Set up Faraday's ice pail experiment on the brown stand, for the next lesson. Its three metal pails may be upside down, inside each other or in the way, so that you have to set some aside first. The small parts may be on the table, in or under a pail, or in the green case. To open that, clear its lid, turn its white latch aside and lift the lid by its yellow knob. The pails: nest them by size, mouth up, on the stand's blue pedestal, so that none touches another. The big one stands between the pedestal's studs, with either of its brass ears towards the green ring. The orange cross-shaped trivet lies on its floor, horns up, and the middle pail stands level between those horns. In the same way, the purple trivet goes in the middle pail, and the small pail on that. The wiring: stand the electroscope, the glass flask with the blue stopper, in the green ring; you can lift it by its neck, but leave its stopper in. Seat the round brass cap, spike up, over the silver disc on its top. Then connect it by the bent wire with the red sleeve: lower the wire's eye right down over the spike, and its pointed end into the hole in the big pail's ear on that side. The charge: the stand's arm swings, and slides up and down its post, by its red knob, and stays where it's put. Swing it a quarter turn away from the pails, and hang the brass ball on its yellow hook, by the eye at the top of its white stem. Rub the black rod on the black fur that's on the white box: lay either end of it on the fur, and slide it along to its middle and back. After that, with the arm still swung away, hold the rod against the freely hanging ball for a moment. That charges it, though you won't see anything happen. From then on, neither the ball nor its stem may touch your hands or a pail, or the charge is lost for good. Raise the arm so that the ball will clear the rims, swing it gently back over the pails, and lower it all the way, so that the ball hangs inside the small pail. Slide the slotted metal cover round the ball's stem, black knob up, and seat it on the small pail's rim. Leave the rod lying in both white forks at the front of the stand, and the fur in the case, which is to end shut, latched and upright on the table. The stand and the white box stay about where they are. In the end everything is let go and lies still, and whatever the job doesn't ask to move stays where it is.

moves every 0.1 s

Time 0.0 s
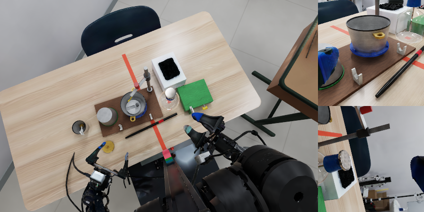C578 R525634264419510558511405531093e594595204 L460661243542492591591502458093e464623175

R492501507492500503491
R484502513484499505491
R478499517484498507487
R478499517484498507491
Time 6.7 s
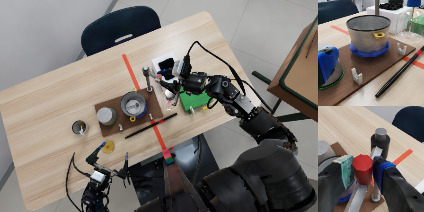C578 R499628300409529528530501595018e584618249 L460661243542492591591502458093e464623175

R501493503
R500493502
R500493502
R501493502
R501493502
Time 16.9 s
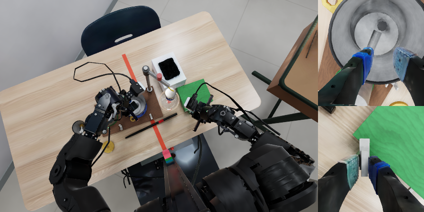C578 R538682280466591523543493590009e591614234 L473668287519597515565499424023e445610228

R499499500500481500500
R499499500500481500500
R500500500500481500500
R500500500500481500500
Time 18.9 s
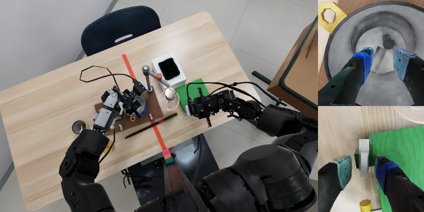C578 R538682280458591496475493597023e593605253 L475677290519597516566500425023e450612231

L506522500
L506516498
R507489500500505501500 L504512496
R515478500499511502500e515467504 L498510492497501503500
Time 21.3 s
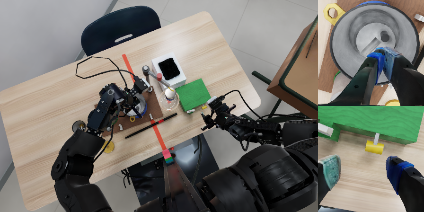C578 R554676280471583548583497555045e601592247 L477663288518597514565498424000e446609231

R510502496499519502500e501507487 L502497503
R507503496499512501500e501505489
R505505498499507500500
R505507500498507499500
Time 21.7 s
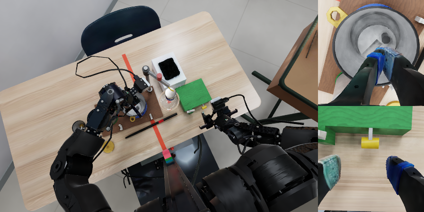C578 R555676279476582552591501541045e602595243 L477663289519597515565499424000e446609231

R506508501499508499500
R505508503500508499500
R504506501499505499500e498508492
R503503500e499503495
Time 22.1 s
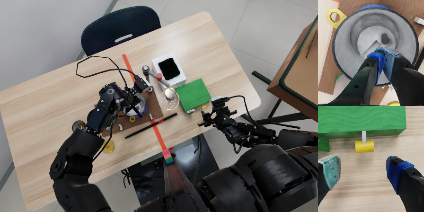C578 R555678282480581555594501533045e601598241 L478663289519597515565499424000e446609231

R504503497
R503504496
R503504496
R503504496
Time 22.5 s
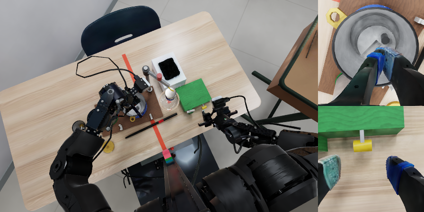C578 R556678281480582554594501533045e601598240 L478663289519597515565499424000e446608231

R502502498
hold
hold
hold
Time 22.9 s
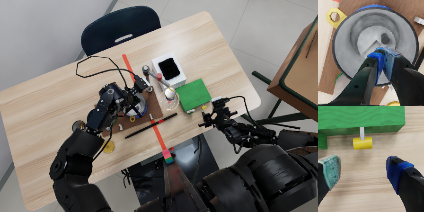C578 R556679281480582553594501533045e601598241 L478663289519597515565499424000e446609231

hold
hold
L496509494496497497524
L493517490493495494524
L491516491494496496516
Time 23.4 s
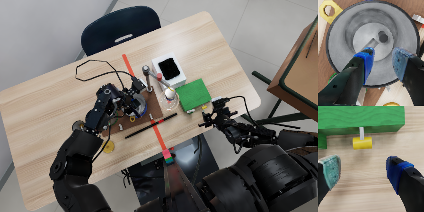C578 R556679281481582553594501533045e601598241 L476666287523597511567492426022e446609231

L496515494494497497500
L500515497494498497500
L502514498495498497500
L505509498497499497500
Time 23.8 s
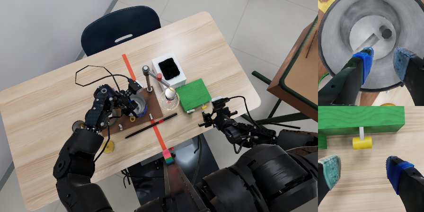C578 R556679281481582553594501533045e601598241 L474671286526597505570485430023e447610232

L505508499497500498500
L506508500497500499500
L506508500497500499500
L507507501497501499500
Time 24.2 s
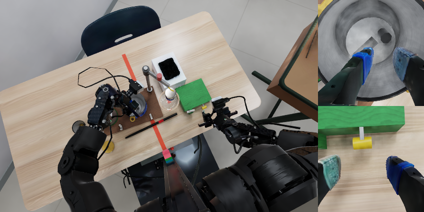C578 R556679281481582553594501533045e601598241 L474674286527596502570482431023e449611233

L505508501497500499500
L506506501497500498500
L504503500
L503500501
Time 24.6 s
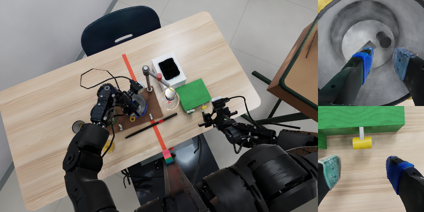C578 R556679281481582553594501533045e601598241 L475677285528596498570478432023e452611235

L503499500
L503500500
L503500500
L502500500
hold
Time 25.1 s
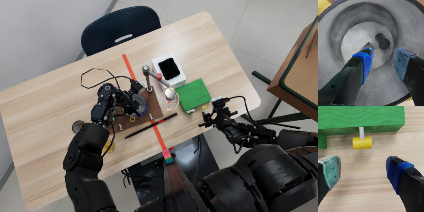C578 R556679281481582553594501533045e601598241 L476676286528596498570478432023e452611235

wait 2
L502503500
L503507500
L503509499
L502509498
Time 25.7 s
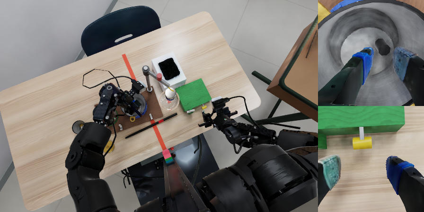C578 R556679281481582553594501533045e601598241 L477678286529596499570478432023e453611236

L502509498
L502509499
L501509499
L501508498
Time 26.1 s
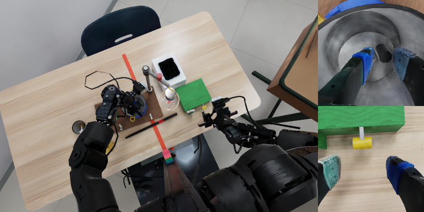C578 R556679281481582553594501533045e601598241 L478681286529596499570478432023e455612236

L500505499
L500503499
L499502499500500501492
L499501499500500501492
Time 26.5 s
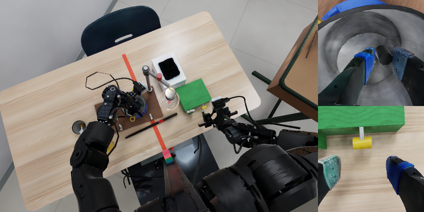C578 R556679281481582553594501533045e601598241 L478682286529596499570478432018e455612236

L499501499500500501495
L499501499
hold
hold
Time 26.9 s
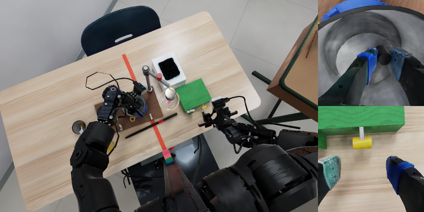C578 R556679281481582553594501533045e601598241 L478682286528596499570479432015e455612236

L499501502504500503492
L498501505508499506492
L497501505510499506486
L497501504510499506486
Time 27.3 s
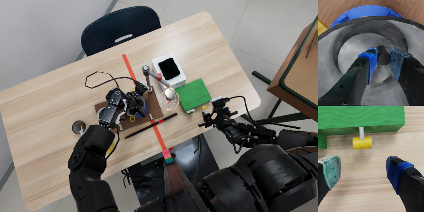C578 R556679281481582553594501533045e601598241 L478682288521597510572492431013e454613234

L497501501505499504487
L498501498e501505495
L498501499e502504497
hold
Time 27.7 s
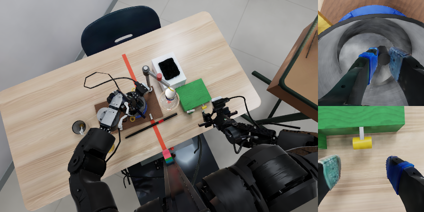C578 R556679281481582553594501533045e601598241 L477682289519597513572496431013e453615232

L500498499
L499496499
L499494499
L500492501
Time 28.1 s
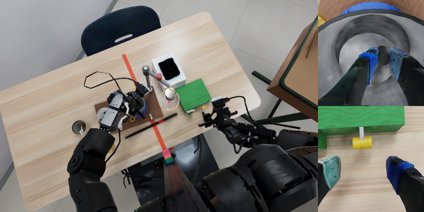C578 R556679281481582553594501533045e601598241 L477681288518598512571495430013e453615232

L499494502
L499496502
L499497502
L500497502
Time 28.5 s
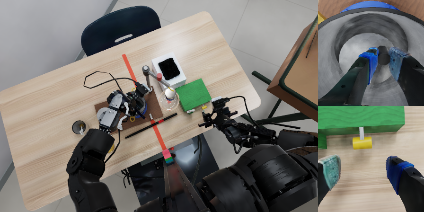C578 R556679281481582553594501533045e601598241 L477681287518598512571495430013e452614232

L499498502
L499498503
L499499502
hold
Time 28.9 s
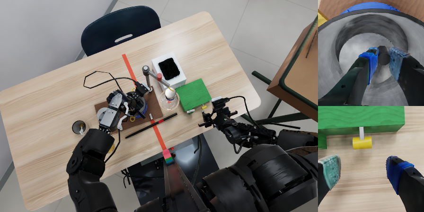C578 R556679281481582553594501533045e601598241 L477680288518598512572495431013e452614231

hold
L501485500503500500490
L502472499506499500490
L500464497507499497490
L497464494505498496490
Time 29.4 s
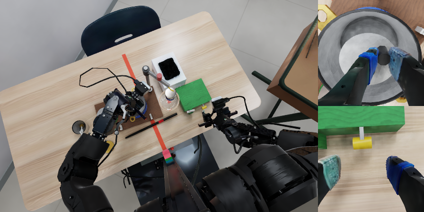C578 R556679281481582553594501533045e601598241 L479669287521596519573498431013e447613227

L495474482506494497490
L497483471507491496490
L497494467504493497490
L497503465502493498490
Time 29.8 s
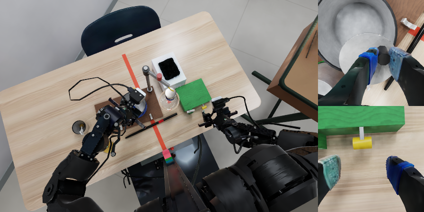C578 R556679281481582553594501533045e601598241 L478661279523592530580500439013e440613215

L499505464503492498490
L499508459502493498490
L498507472500496500490
L498513473497498501490e500502479
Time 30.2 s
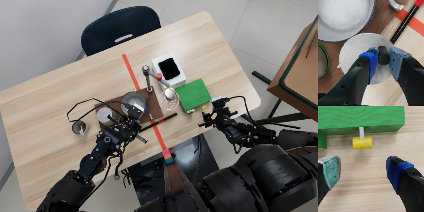C578 R556679281481582553594501533045e601598241 L478663267523591534584499446013e438612203

L500518471496498502490
L502523463494498501490
L501515475496499501490
L500518477494500502490
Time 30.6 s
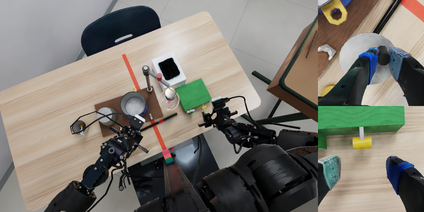C578 R556679281481582553594501533045e601598241 L479669257520593530585498448013e438612197

L501523475493501503490
L502528469491502503490
L501519479494502502490
L501518483495501502490
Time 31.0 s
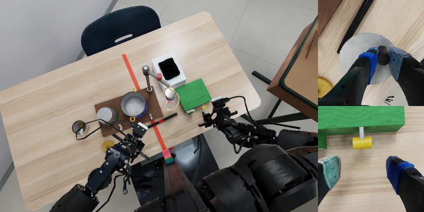C578 R556679281481582553594501533045e601598241 L479677248518596522584496447013e439613195

L501519483495501503490
L501521481494502502490
L503517485495502501490
L502511490497501501490
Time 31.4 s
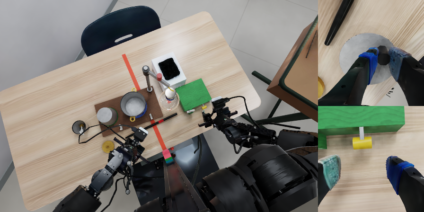C578 R556679281481582553594501533045e601598241 L478683243515598516584496446013e440614194

L504510495
L503511497e508507496
L502511498e508507496
L503509497
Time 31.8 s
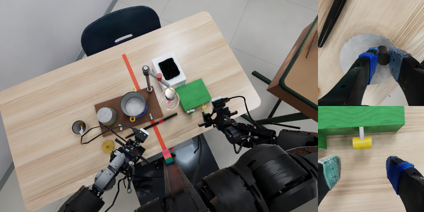C578 R556679281481582553594501533045e601598241 L478687242515598515584496446013e442616193

L503508498
L503508499
L503509498
L503506498
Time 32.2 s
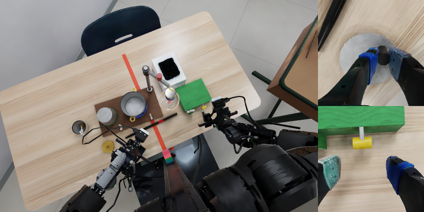C578 R556679281481582553594501533045e601598241 L478690242514598515584496447013e443617194

L503504497
L503502499
L503501498500501500514
L502501498500501500514
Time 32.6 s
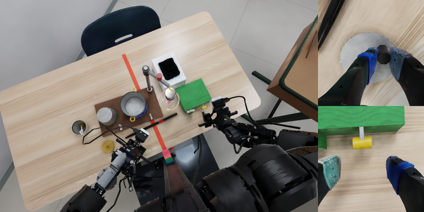C578 R556679281481582553594501533045e601598241 L478690242514598515584496446019e443617194

L502502498500501500510
L502501499
hold
hold
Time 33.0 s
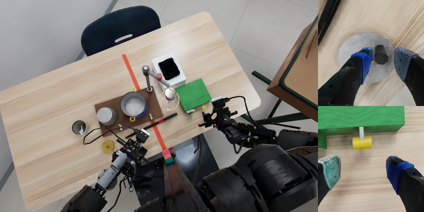C578 R556679281481582553594501533045e601599241 L479690242515598515584496446025e443617193

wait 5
R496509507500497500500 L497485498
R492518514500494500500 L495471496
R494517513500496500500 L493473496
R497514510 L489479505503492500500
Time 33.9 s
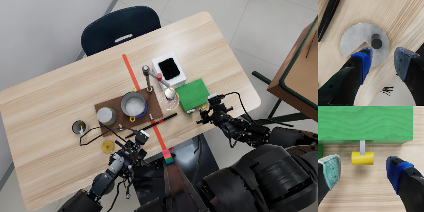C578 R554684285478582552592500538045e598603241 L479682241516597516584495446025e440614191

R497515509 L487480513505484499500
R498510505 L487483517507481499500
R500504501 L489488516507482499500
R500501499500499500460 L491490516506482499500
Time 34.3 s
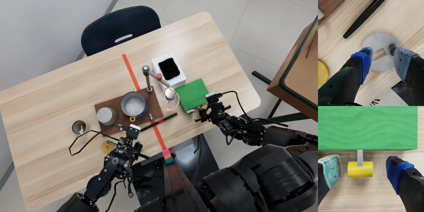C578 R553687287478582552592500538037e596606241 L474676248510595529595499469025e440613190

R499501499500499500460 L491490517507482499500
R500501499500500500470 L492490518507482498500
R500501500500500499479 L494490518507482497500
R500501500500500499479 L494490519508482497500
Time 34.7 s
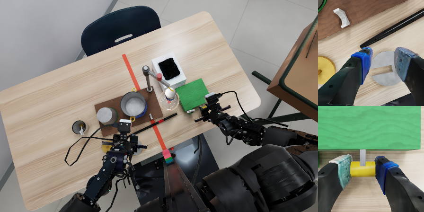C578 R553687287477582552592501539022e596606241 L470672255502591541600500495025e442615189

R500500500500500500479 L495490519508482498500e515514497
L495490518507482498500e519517497
L496490518507481497500
R500487501e505493497 L495491518507481497500
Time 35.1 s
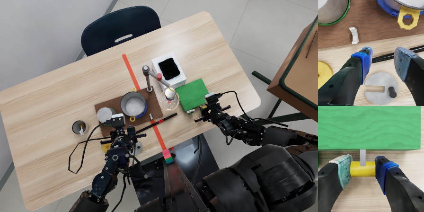C578 R553687287478582552592501539022e596606241 L467668262493587549598498518025e447619189

R499474502e509484499 L494490519508482497500
R497467505 L493490519508482498500e528518502
R496466507 L493490519508482498500e538522502
R495467511 L497492517507481496500
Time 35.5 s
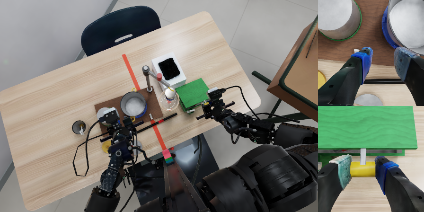C578 R552674289478583551592501539022e600599243 L463663271479580556589492544025e458627191

R494468514 L497493517507481496500
R492470517 L496499518507483496500
R491471520e501494505 L497505517506484496500
R490473523e499501503 L499505510503490497500e531507509
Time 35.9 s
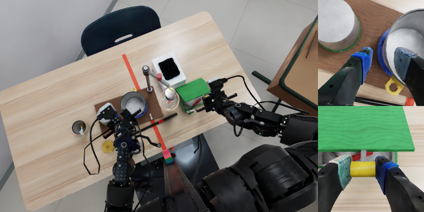C578 R550664294479584550592501539022e601594247 L460662277469575558578485561025e472632194

R489474526 L502502504501496497500
R487477528 L502501500
R486478531 Le515501500
R487484531 Le518501500
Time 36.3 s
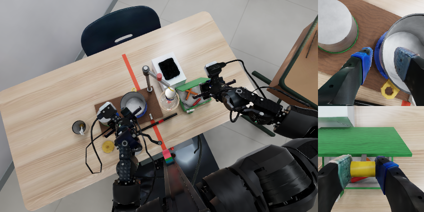C578 R545655306478583551592501538022e599597250 L461662278468575558576484562025e477633195

R487488530 L501502498
R488493529
R489496525e483521510
R492498517e487516507 Le512500501
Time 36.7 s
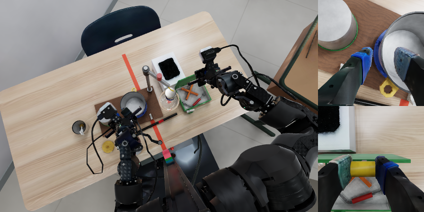C578 R541652316478582552592501538022e593604255 L461663278469575558576483563025e479633195

R494499514 Le513500501
R494501512
R494501511
R496501507
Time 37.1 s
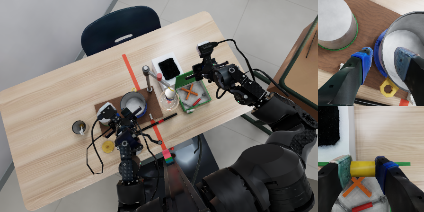C578 R538652321478582552592501538022e589607258 L461663278469575558576483563025e482633195

R497502506
R497502506
R497502506
R497502506
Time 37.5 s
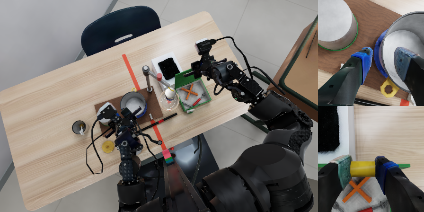C578 R537653323477582552592501538022e588608259 L461663278469575558576483563025e482633195

R496501506
R497501503
hold
hold
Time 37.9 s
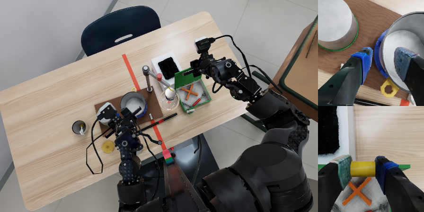C578 R537653325478582552592501538022e586609260 L461663278469575558576483563025e482633195

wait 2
R499500500500500500518 L501512503
R500500500500500500518 L501523505500501500500
R500500500500500500514 L502524504
L500517504
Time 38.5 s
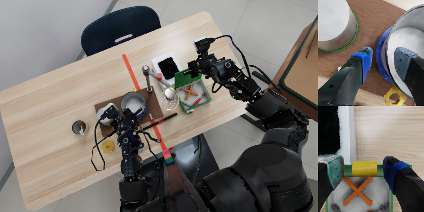C578 R536653325477582552592501538038e586609260 L461671279469576557577484562025e483633196

L500511504
L500507504
L500503503
L500500502
